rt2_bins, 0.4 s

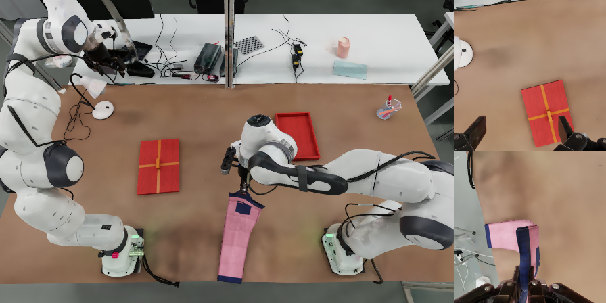R 148 -45 329, -33 9 -94, 91 -22 -35, 12. L 599 490 505, 8 -6 -100, -14 -99 4, 87. Camera -145 21 1271, 45 0 -89, -1 -100 0

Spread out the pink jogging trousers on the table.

0 234 102 86 132 145 128 255 128 128 128 128 128 128 0
